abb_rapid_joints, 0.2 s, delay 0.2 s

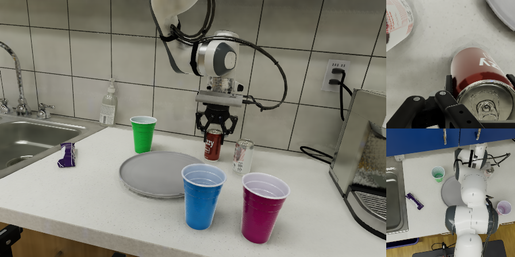R joints -11 48 -6 -79 6 129 -22, 704 -206 71, -1 -1 -100, 0 100 -1, 57. Camera -28 -254 333, 94 16 -30, 19 -98 9
MoveAbsJ [-11.3,48.4,-6.4,-79.3,5.6,128.7,-21.8], vmax, fine, tool0;
g_MoveTo 57.2;

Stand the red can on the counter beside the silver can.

MoveAbsJ [-11.9,48.9,-5.9,-78.6,6.1,128.5,-22.4], vmax, fine, tool0;
g_MoveTo 17.5;
